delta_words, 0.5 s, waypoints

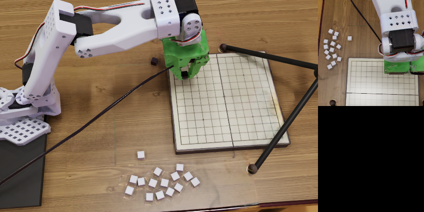R 52 468 301, 7 100 2, -99 7 -9, 9. Camera 526, 0 89 46, 100 0 0

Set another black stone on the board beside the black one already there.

R right 2 down 17 near 11 cw 1 close 9
